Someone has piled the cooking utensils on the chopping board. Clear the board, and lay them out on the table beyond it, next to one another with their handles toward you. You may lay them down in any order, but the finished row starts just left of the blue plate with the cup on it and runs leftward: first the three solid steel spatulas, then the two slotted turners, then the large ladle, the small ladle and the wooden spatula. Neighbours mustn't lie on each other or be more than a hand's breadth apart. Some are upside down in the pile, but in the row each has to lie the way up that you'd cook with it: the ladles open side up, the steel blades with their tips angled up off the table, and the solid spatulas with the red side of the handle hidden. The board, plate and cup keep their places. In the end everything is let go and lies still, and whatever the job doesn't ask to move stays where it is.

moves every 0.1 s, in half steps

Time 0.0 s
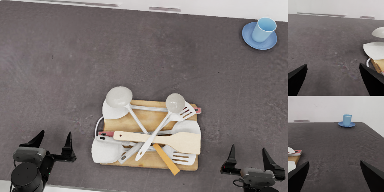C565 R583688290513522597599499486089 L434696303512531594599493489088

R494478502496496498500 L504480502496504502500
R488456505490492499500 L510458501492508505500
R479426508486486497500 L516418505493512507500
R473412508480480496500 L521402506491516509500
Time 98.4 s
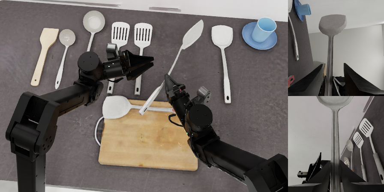C565 R521672343459501591522597509016 L509667352598489518491401488035

R522526520488494471490 L425498488496472500500
R522528520486494471490 L425500486496472502500
R524528520486494471490 L429502486496472502500
R524528520486494471490 L427502486496472502500
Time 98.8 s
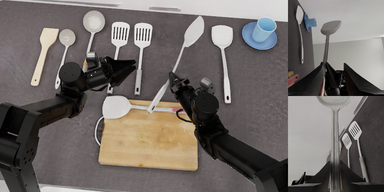C565 R525675347457515589538593502016 L495668349593491535494401491035

R526528520487494469490 L425504486496472502500
R524528518488494471490 L427502486496474502500
R524528520488496471490 L427502486496474502500
R524528520486494471490 L426504484496474502500
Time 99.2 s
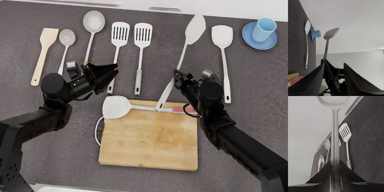C565 R530678351458528586553585498016 L481668346587494550496400494035

R526532520486494471490 L427506486496472502500
R528534520483494469490 L427498486494472502505
R528536520483496469490 L424490484492472503505
R526532518486496471490 L431488486494474502500
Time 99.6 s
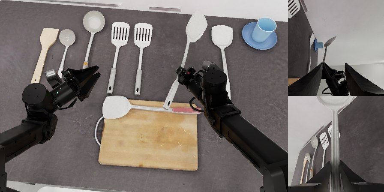C565 R535682355462542582567574493016 L467666343577496564498400497039

R526532518486494471490 L439478487492474503500
R528532520486494471490 L443464487492474505500
R530532518486496471490 L445456489492474505500
R534536521483494465490 L465482493492484503500
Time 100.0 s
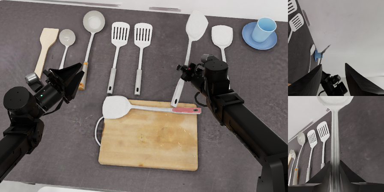C565 R539686359467554578578561491016 L457659341566499575499400500039

R538540527481494461490 L486500499494494502500
R544542528478494458490 L498504500
R546546526476494456490
R546544524476494456490
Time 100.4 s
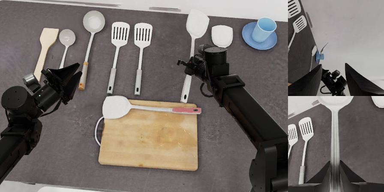C565 R546691366479568570591540489016 L457659341565502576499400503039

R546544522476494456490
R546544522476494456490
R546546522476494456490
R546558524479494460490
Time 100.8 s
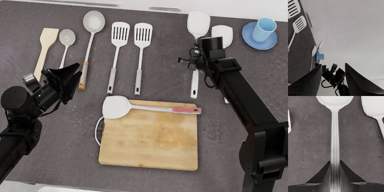C565 R553697372495579561598514490016 L457659340565501576500400502039

R544572524479496464490
R531554513484498475490
R517556507491500487490
R509560511496500494490
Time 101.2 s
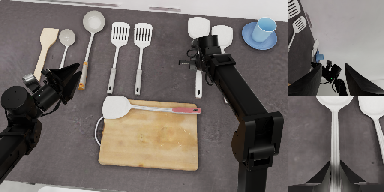C565 R557706376503583556600502492016 L456659340565501576500400502039

R507564515
R509558509
R506530505
R506514503
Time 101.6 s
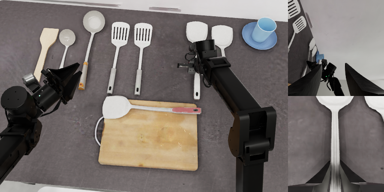C565 R557713377504583555600501492016 L456659340565501576500400502039

R506510500498502498519
R506512498498502498519
R506512498498502498516
R505516494
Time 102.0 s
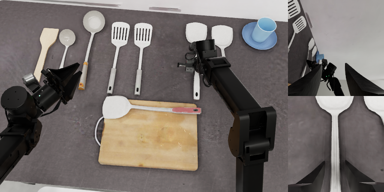C565 R557713378504582556600501492034 L457659340565501576500400502039

R505514494
R503512494
R501510494
R501482490
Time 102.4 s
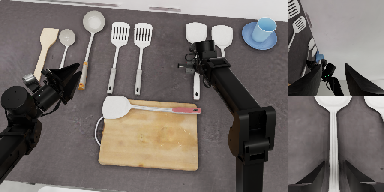C565 R558714377505584555600500491034 L457659340565501576500400502039

R499458484
R488436473502490502500
R477424466504482502500
R476450474502482502500
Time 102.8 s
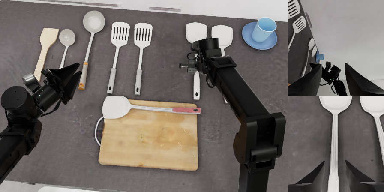C565 R557704372502583555600500496034 L457659340565501576500400502039

R466474473502474504500
R459492467502464504500
R449486466504456506500
R445478470508452505500
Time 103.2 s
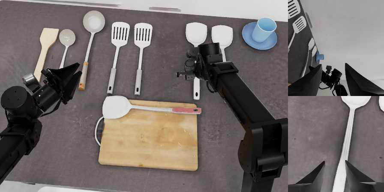C565 R551704366489584554599502517034 L457659340565501576500400502039

R445480468508452505500
R447482466506452505500
R445482466506452505500
R445480464508454505500
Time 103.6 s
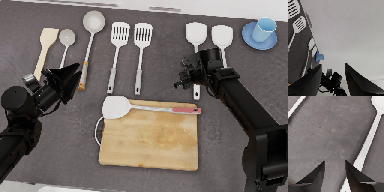C565 R542703359473582550590504543034 L457659340565501576500400502039

R445482464508454505500
R445480464506452505500
R447480462506452505500
R448482458504452506500
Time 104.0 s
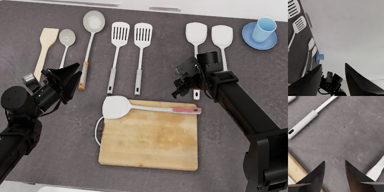C565 R535702353460580544577504563034 L457659340565501576500400502039

R446484456504452506500
R448486456504452506500
R448484456505452508500
R448482454505452508500
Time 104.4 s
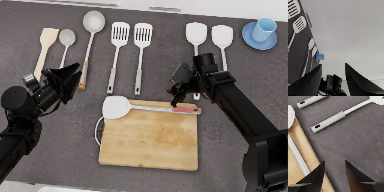C565 R526700345446579530554504584034 L457659340565501576500400502039

R448484454505452508500
R448486454502452506500
R463490469500468506500
R467494469500472504500
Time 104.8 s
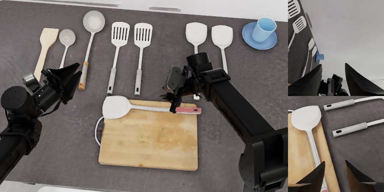C565 R519699340439577519533503594034 L457659340565501576500400502039

R469494468500472506500
R465492467500470506500
R476492476499480506500
R480492480498482504500
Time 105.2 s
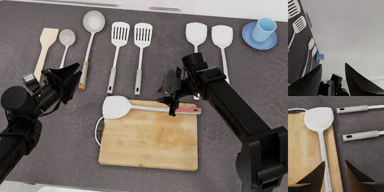C565 R515698336436576511520502598034 L457659340565501576500400502039

R480494480498484504500
R478494476499482506500
R478494478499484506500
R480492480499484506500
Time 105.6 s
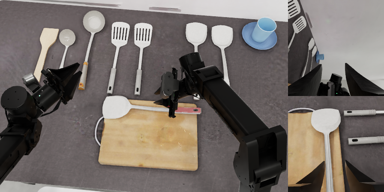C565 R513698334435576506511502599034 L457659340565501576500400502039

R480492480499484506500
R482494481499486506500
R487494485498492504500
R491494489498496504500
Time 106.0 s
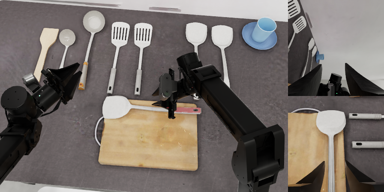C565 R511698332435576503506501600034 L457659340565501576500400502039

R493494491
R493492493
R494490495
R494492495
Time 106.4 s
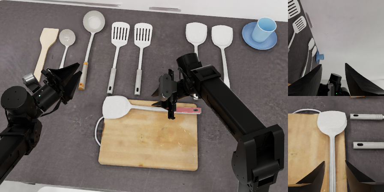C565 R511698332434575502505502600034 L457659340565501576500400502039

R496494494
R498496496
hold
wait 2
R488512499
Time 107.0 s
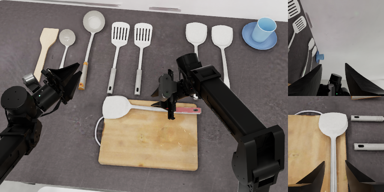C565 R510697331433575501505502600034 L457659340565501576500400502039

R476526498
R458544499
R450558502498502500500
R456558506
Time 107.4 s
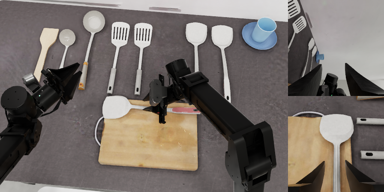C565 R502705330432574500503503600034 L457659340565501576500400502039

R465552509
R473542510
R477536508
R489524507
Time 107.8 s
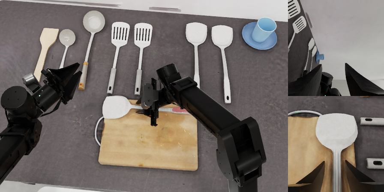C565 R497711330432574500503503600034 L457659340565501576500400502039

R497514506
R503510508500504496467
R502510506500504496467
R502510504500504496481
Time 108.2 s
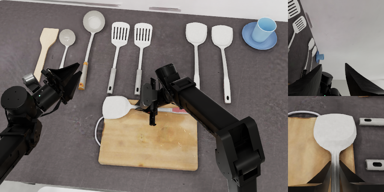C565 R496711331432574501504503600014 L457659340565501576500400502039

R502510502500502498488
R502510502500502498488
R502510500500500498488
R504484500
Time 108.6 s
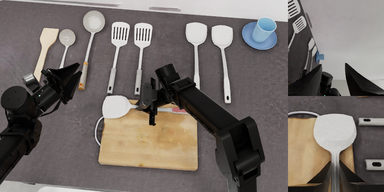C565 R496711331432574501505503600014 L457659340565501576500400502039

R502460500
R504432502498502500490
R500410502496504504490
R498412504497504508490
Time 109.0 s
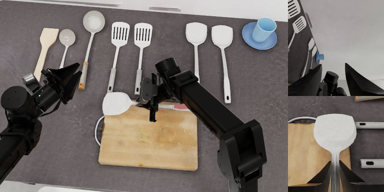C565 R497702332434575501507504600014 L457659340565501576500400502039

R501436510487510517490
R501456514476518524490
R502460520470522531490
R500460520471524533490
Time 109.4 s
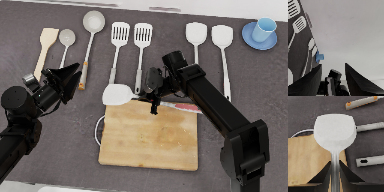C565 R498697335427568500518519597014 L457659340565501576500400502039

R498458522471524533490
R496456524473522532490
R498456522471522535490
R498456522471522535490
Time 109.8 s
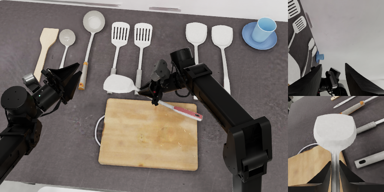C565 R499694339417555501528540587014 L457659340565501576500400502039

R500454524471522535490
R498452526473522532490
R500454524473522532490
R500452524473522532490
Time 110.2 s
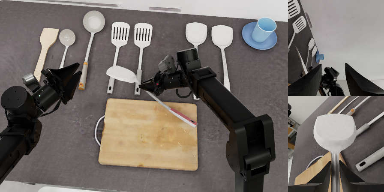C565 R500692343410542506534561572014 L457659340565501576500400502039

R502446524475522534490
R502440526477522534490
R502440526477522534490 L517504489
R504442526477522532490 L534508477
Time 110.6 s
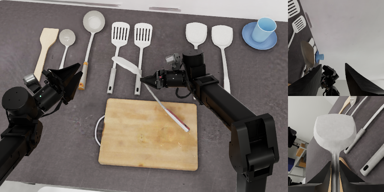C565 R501688348406529516533578553014 L459659339565501576500400502039

R504444524478520530490 L551516464
R504444522482518528490 L557518459
R503450518488514523490 L547514466
R503452518488514521490 L546512468
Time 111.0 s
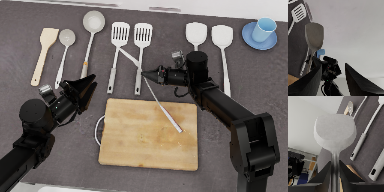C565 R501684352405519524527589537014 L469662332566502575501400502039

R506454520488514521490 L551514464
R506456520488514521490 L555516461
R508458519488514521490 L555516461500496498506
R508460519486516521490 L555516461502496498506
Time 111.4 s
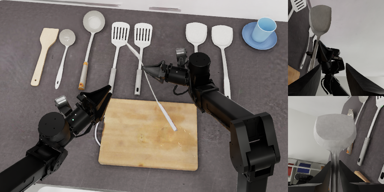C565 R502681355406512532520595524014 L481664324566502575501400501043

R506464520486516519490 L553516461
R506464520486516519490 L553516463
R505464518486514519490 L553516463
R503466516488514519490 L549514466
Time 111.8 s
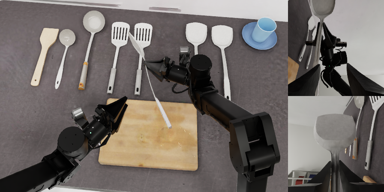C565 R503679358409508540513598511014 L491667317566501575501400500045

R503470510493508515490 L530510477
R501470508495506512490 L523510482
R501470508497506510490 L523510482
R501472508497508510490 L525510482
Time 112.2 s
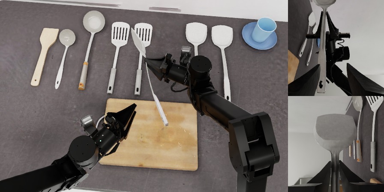C565 R503677360411505545507600502014 L498669312566501575501400500045

R500472506499506508490 L519506486
R500472504501504508490 L517504491
R502470504503502508490 L513504493
R500470502503502508490 L511504493
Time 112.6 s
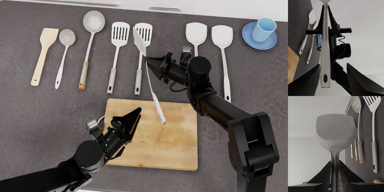C565 R504677361413504548503600497014 L502670310565501576501400500045

R500470502502502506490 L511504493
R500472502502502506490 L511502493
R500472502504502506490 L509504493
R500470502504500504490 L506502496
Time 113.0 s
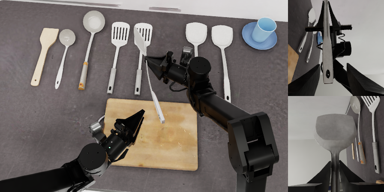C565 R504677362413504550502600495014 L504670308565501576501400500045

R500470500506500503490
R500472500506500503490
R500472498508498503490
R500470498508498503490
